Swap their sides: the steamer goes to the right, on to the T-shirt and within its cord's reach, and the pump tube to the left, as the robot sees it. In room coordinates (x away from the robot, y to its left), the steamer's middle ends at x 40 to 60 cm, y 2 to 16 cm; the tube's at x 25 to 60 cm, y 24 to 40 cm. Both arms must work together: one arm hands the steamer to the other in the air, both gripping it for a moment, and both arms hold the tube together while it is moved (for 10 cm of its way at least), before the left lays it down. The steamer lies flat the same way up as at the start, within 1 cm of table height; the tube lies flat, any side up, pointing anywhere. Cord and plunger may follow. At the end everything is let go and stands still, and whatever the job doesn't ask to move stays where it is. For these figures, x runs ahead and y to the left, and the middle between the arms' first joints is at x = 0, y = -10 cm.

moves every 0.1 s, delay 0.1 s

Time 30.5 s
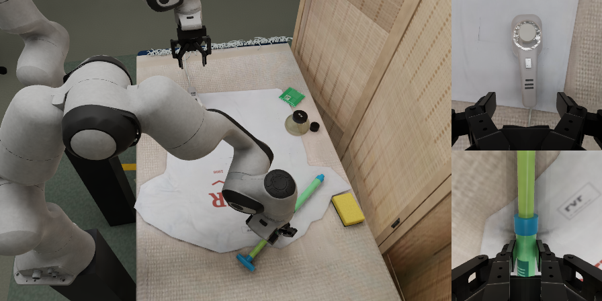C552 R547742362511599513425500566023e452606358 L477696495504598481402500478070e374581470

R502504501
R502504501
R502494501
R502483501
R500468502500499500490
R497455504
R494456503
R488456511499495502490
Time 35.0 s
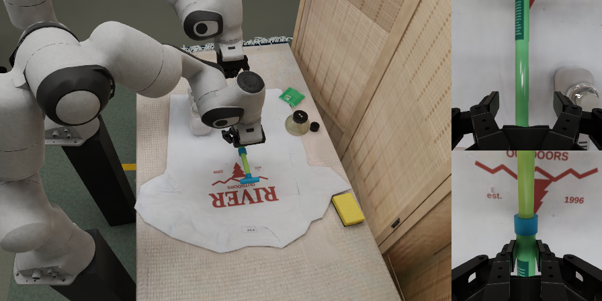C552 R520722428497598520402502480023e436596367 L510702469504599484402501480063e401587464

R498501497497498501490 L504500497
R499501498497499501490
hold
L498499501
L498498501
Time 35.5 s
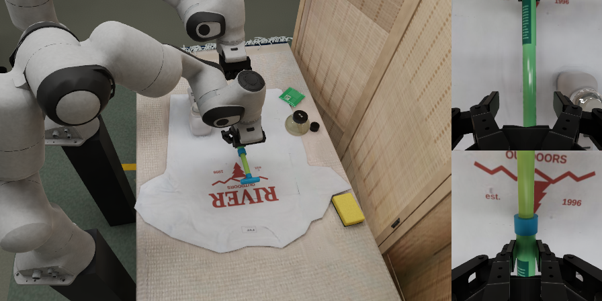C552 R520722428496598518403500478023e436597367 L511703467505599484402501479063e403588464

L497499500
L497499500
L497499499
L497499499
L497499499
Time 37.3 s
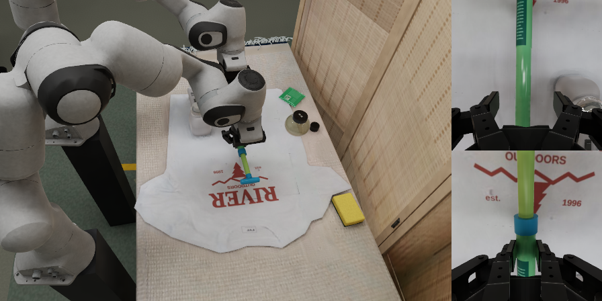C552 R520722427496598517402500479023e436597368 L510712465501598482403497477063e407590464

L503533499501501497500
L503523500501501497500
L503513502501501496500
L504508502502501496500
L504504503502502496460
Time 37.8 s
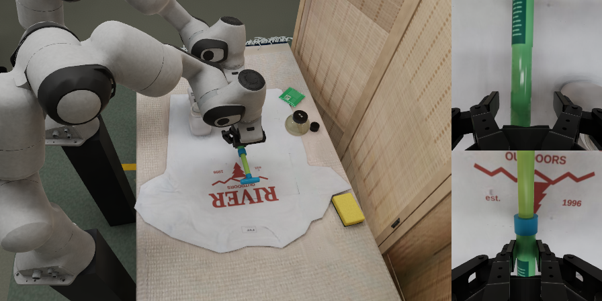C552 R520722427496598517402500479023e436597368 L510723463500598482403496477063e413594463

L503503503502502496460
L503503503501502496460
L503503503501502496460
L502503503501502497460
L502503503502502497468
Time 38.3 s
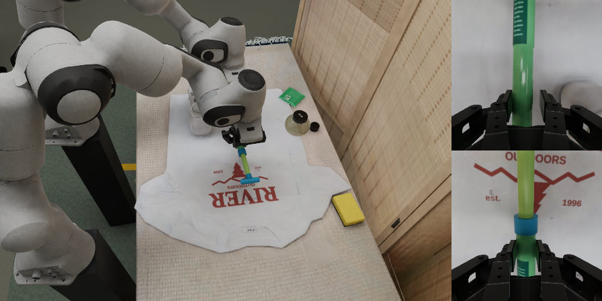C552 R519722427496598517402500479023e436597368 L511723463501598482403497477028e414594463

L501503502501502497476
L501503502501502497477
L501503502501502497477
L501503502501502497490
L501503502501502497490
L501503502501501497490
L499503502
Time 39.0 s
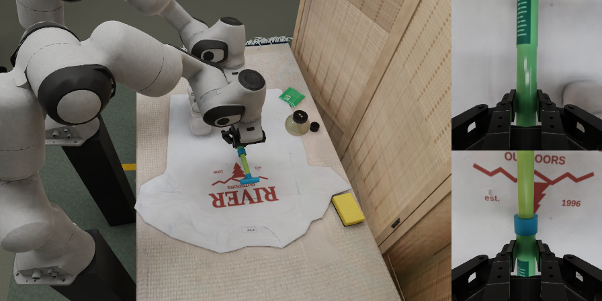C552 R520722427496599517402500479023e436597368 L511723464502598482403498477023e414594463

R497501510 L496504512
R495501520 L494504523
R492503534 L491505536
R491503544 L489506547
R490504550 L487506552
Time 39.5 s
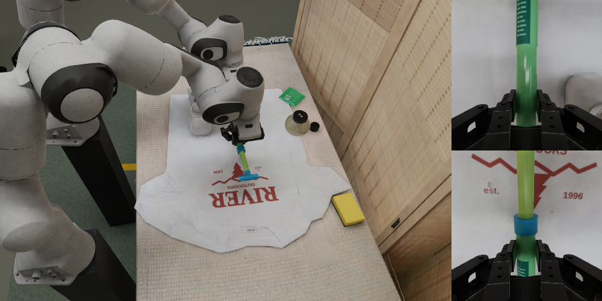C552 R519723432496598517402500479023e436598370 L511724468503598481402499478023e414594465

R489504551 L487506553
R490504550 L488505552
R490504549 L488505551
R491504548 L489505550
R491504548 L489506550
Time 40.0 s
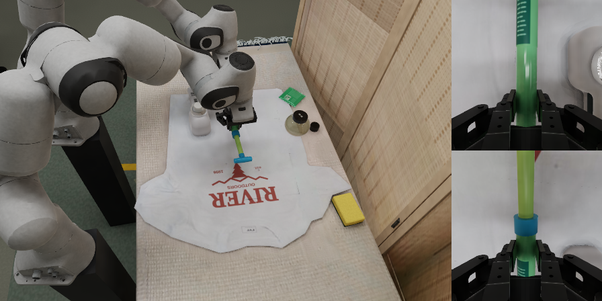C552 R514724450497598517402501479023e437602377 L506725487504598482402500478023e413594470

R490505548 L489507550
R490506547 L489508550
R490506547499500502537 L489508550
R491506547499500502537 L490508550
R494493539498500502536 L492507550
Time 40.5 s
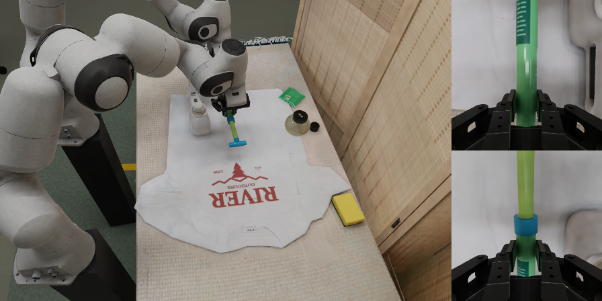C552 R510726468498598518402502478028e437607384 L501727505505598483403501478023e413594475

R496482531498500502528 L493506548
R497472521498500502522 L494504546
R498465512499501502514 L494502545
R498464498498501501512 L494502545
R496464485498500501506 L494502545
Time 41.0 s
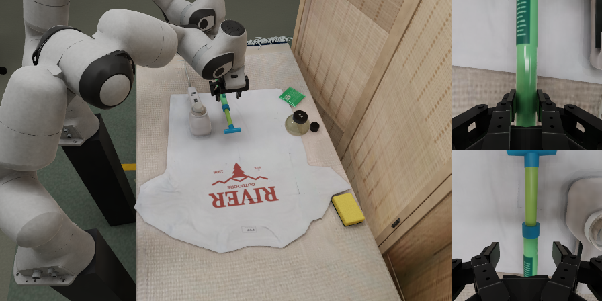C552 R509717479497598519402501478063e436609387 L497730523506599484403502478023e415597481

R495465474498500501509 L494503545
R495467466498500502506 L495504545498501502490
R493470460498500502510 L495506545498501502490
R492471457498499502507 L495507546
R490474459498498502508 L495510545
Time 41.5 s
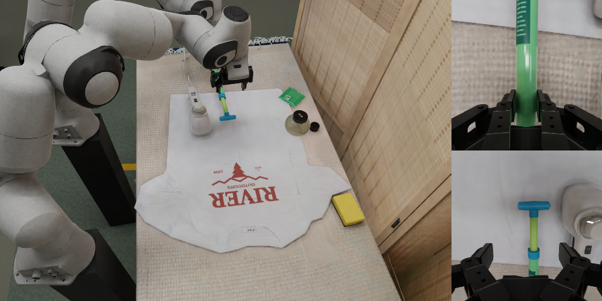C552 R512704473498598518402502481079e433603382 L493732540506599484402502478023e417601488

R489476462498497502500 L495512545
R487484472498497502500 L497519536
R487493481499497501500 L499526527
R487499487499497501500 L502527515
R488503490499496501500 L504526507
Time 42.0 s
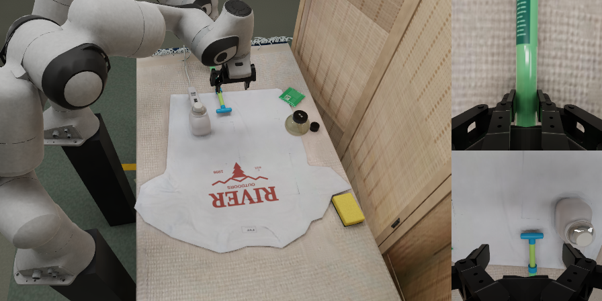C552 R512696464498598518402501482085e430597376 L489739554505599484402501478023e420607495

R489504492499496501500 L507516503
R490503493499497501500 L507507502
R491502493499497501500 L507501503500500501532
R491502493499497501500 L506500503500500501532
R491502493499497501500 L505495503500500501534
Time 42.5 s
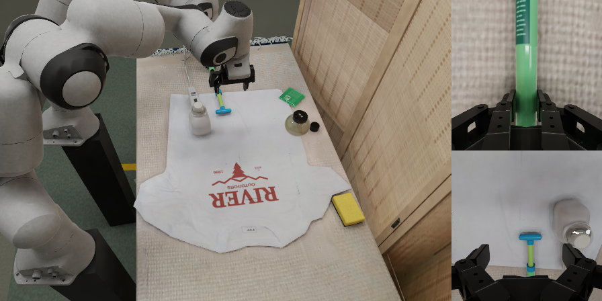C552 R511696464497598518402501481085e430597375 L490744555504598483402500479027e422610497

R491502493499497501500 L504490502500500501526
R491502493499497501500 L503476502500500501524
R492501494 L502464501500499501515
R494500496 L500451500500499502515
R496499498 L498443499500499502508
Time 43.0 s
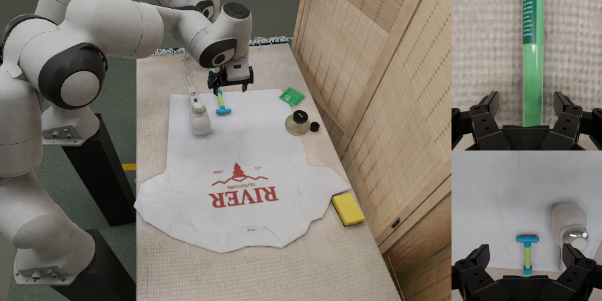C552 R510697462497599517402500479085e429596375 L492741556506598483402502479065e421609497

R497499499 L495448499500499503506
R498499499 L493451498500499504508
R498499500 L491458497500499505508
L491464497500499505505
L491468497500499505500
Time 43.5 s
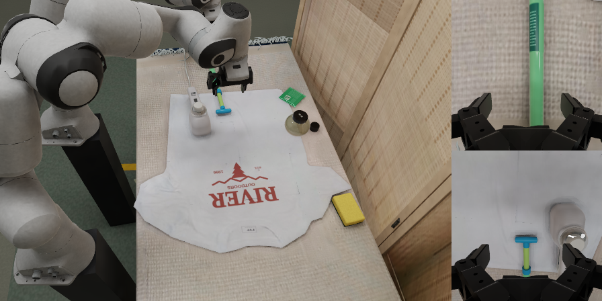C552 R510697462496599517402500479085e429596375 L493725556508598483402504480080e416603494

L491475497500498505500
L491478498501498505506
L492481498501498505506
L492482498501498505500
L491481498500499505500
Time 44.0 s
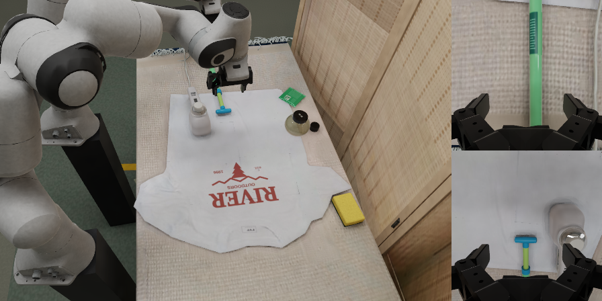C552 R509697462496599517402500479085e429596375 L493718556508598483402504480085e413600493

L491481498500499505500
L491481499501499505500
L492482500501498505500
L492485499501498505500
L492488499500498505500
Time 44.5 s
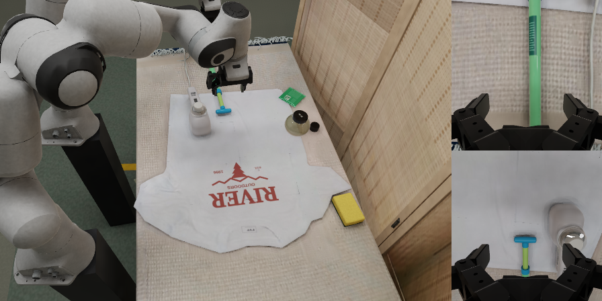C552 R509697462496599516402500479085e429596375 L493715556508598482402504480085e412599492

L492490499500498505500
L492491499501498505500
L493491499501498505500
L493491499501499505500
L493491500501499505500
L493491500501499505500
L493491500501498505500
L493491500501498505500
L493491500501498505500
L493491500501498505500
L493491500501499505500
L494491500500499504500
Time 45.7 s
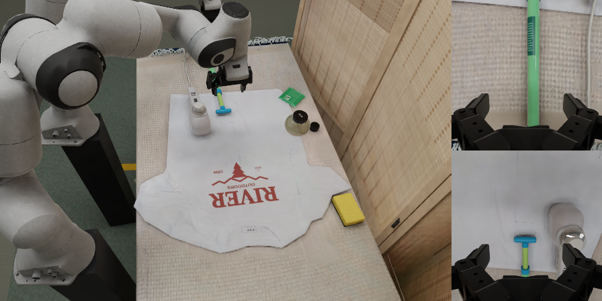C552 R509697462496599516402500479085e429596375 L492714556506598483402503479085e412599491

L495493500500499503500
L495494500500499503500
L495494500500499503500
L496494499500499503500
L496494500500499503500
L496494500500499503500
L496494500500499503500
L496494500500499503500
L496495500501499503500
L497495500
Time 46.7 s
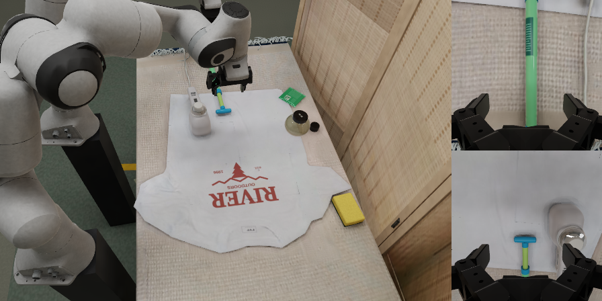C552 R509697462496599517402500479085e429596375 L491713556505598482402501479085e412598491

L498496499
L498498499
L498498499
L498499500
L498499500
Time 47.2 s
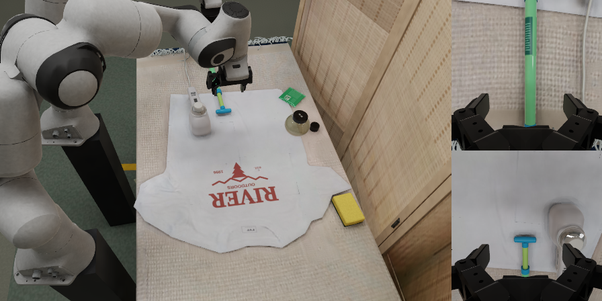C552 R509697462496599516402500479085e429596375 L491712556504598483402500479085e412598491

L498499500
L498499499
L498499499
L498499499
L498499499
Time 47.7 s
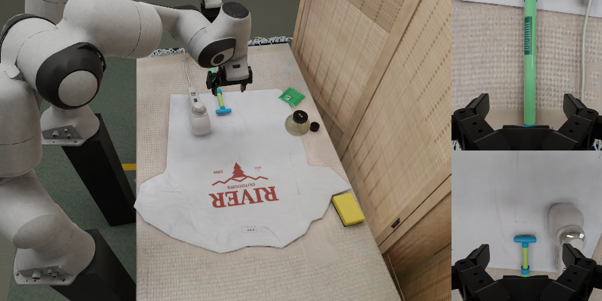C552 R509697462496599516402500479085e429596375 L491712556504599483402500479085e412598491

L498499499
L498499499
L499499499
hold
hold
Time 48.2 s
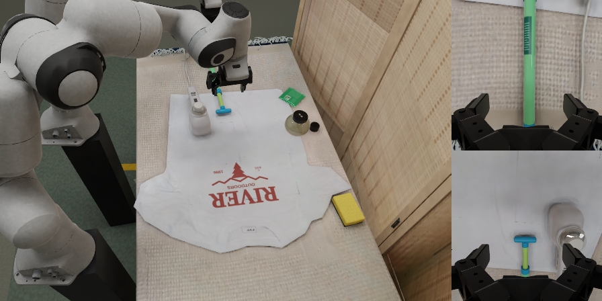C552 R509697462496599516402500479085e429596375 L491712556503599483402500479085e412598491

done
